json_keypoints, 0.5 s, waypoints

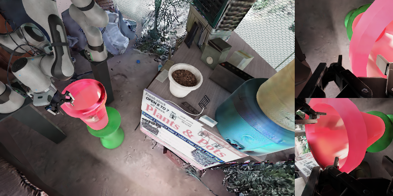R 135 7 820, 72 2 -69, -69 3 -72, 87. L 307 -125 785, 16 9 -98, -6 100 8, 71. Camera 868 -156 1540, -30 47 -83, 75 66 10
{"right": {"points": [48.9, 5.6, 903.6, 172.7, 6.0, 859.2, 98.2, 8.9, 781.8]}, "left": {"points": [288.0, -135.4, 903.0, 304.0, -79.5, 788.5, 309.2, -170.2, 781.2]}}

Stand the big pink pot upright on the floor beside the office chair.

{"right": {"points": [49.3, 5.9, 903.8, 173.1, 6.2, 859.3, 98.3, 9.0, 781.7]}, "left": {"points": [322.2, -124.5, 983.0, 309.2, -68.9, 866.9, 338.4, -161.1, 859.9]}}
